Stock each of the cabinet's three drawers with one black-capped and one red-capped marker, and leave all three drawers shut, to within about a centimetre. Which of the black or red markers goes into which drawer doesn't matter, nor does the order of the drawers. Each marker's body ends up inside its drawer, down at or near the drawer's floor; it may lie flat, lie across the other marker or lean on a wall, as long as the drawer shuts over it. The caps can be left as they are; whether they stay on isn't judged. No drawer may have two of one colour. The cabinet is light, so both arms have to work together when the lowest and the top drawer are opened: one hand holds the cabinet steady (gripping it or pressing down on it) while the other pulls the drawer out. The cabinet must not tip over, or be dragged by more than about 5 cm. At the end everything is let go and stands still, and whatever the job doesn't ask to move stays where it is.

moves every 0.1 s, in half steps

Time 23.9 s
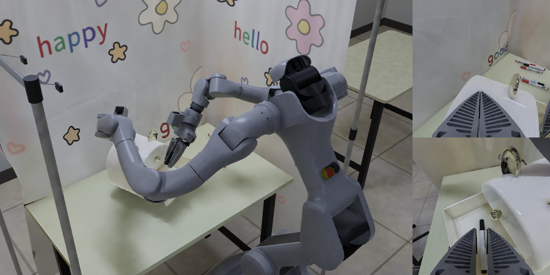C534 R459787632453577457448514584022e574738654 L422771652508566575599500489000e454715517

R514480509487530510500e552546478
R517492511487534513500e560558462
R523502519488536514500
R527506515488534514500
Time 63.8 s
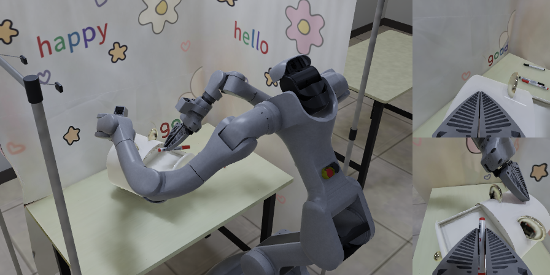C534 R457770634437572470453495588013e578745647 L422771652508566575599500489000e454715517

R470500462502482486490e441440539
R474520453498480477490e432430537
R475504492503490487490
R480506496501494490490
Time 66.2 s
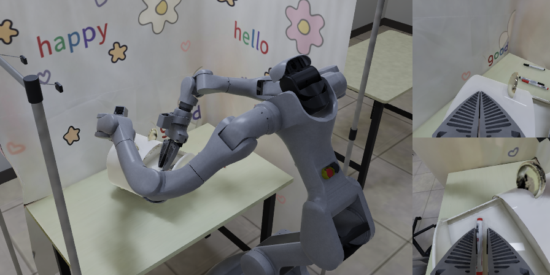C534 R454785624463583457441515579022e562727655 L422771652508566575599500489000e454715517

R497498503
hold
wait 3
R500488500499502502500
R500474500496502505500
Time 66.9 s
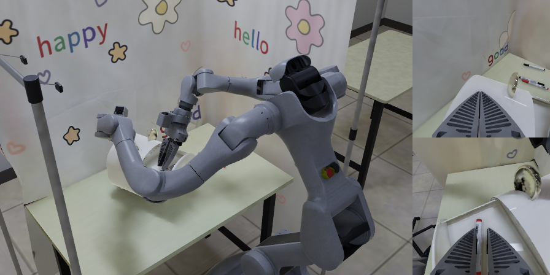C534 R453783625462582458441513580022e562727655 L422771652508566575599500489000e454715517

R500460500488508508500
R503456500481514510500
R507470501477520509500
R508482499472524508500
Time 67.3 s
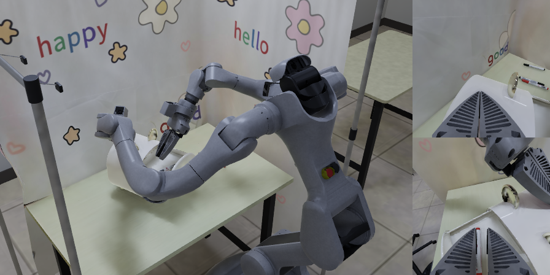C534 R451773627449572453449518584022e568732655 L422771652508566575599500489000e454715517

R512492502473524511500
R514496502474526512500e558564471
R517502504477526512500e565566460
R520502514478528513500
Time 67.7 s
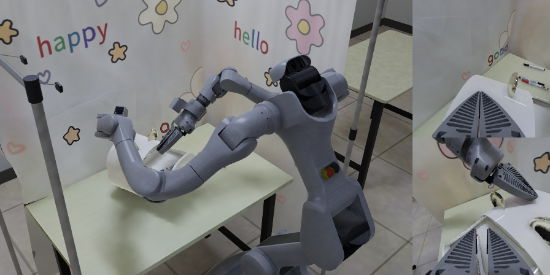C534 R452769631432558455463527589022e579744648 L422771652508566575599500489000e454715517

R521506512482528516500
R524508509483528517500
R523504514486528520500
R524506518491528521500e587550421
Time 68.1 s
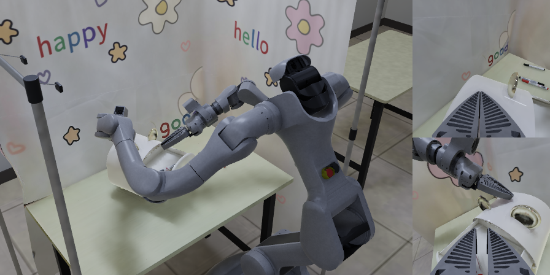C534 R455769637416543467479530593022e592756634 L422771652508566575599500489000e454715517

R528510526495530522500e593540419
R533514535499530523500
R538518539503528521500
R540524549509530518500
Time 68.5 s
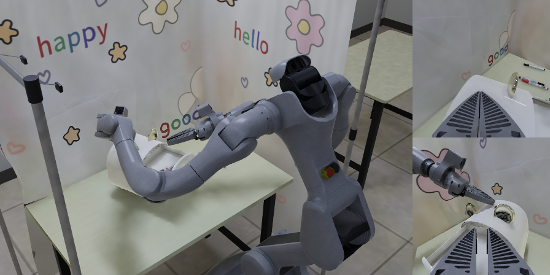C534 R460769646405529487494526597022e610762618 L422771652508566575599500489000e454715517

R542526553514530517500
R545528553517528514500
R531522531511516506500
R532526534513514503500
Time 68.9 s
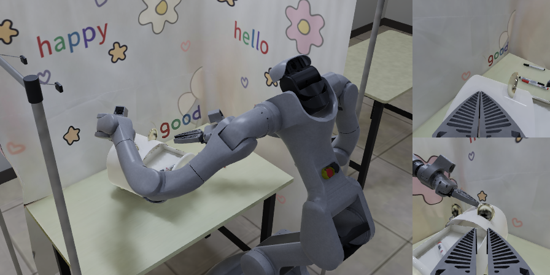C534 R467772655402520505508515598022e621762607 L422771652508566575599500489000e454715517

R538526555522520505500
R532526540515516504500
R533528535517514501506
R540530552526518500506
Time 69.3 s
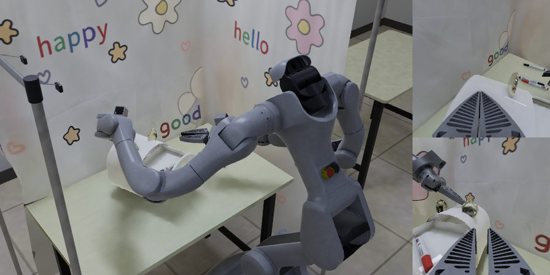C534 R473776665403515520520501598026e627761602 L422771652508566575599500489000e454715517

R533528535518512500500
R531530531518512494500
R540534546526516491500
R528528529518510494500
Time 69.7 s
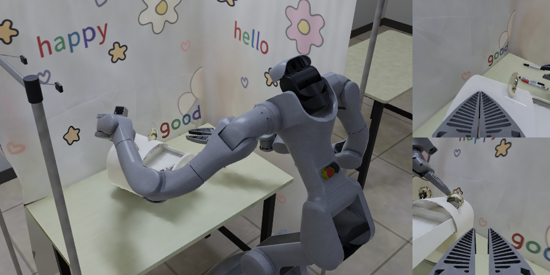C534 R479780674406513532530485594027e631760600 L422771652508566575599500489000e454715517

R529530527519510490500e509496486
R539534540526514485500e510496485
R529526527516510490500
R530528530516510487500
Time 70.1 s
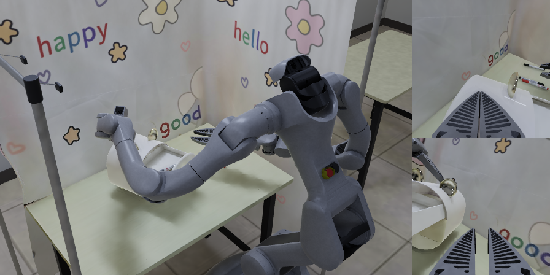C534 R485784680410515541535470589027e632759598 L422771652508566575599500489000e454715517

R539534543524516481500
R545544543523518475505
R543544539520518473505
R543540539519520471505
